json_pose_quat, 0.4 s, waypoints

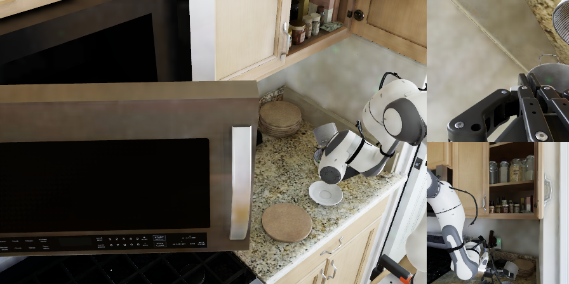R 623 -274 147, 56 -77 -31, 54 62 -57, 7. Camera -309 922 1353, 64 -42 -65, -55 -83 0
{"arm": {"position": [0.623, -0.274, 0.147], "rotation": [0.412, 0.122, 0.802, -0.416], "gripper": 0.007}}

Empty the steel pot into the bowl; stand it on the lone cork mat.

{"arm": {"position": [0.608, -0.211, 0.162], "rotation": [0.286, -0.158, 0.815, -0.478], "gripper": 0.000}}
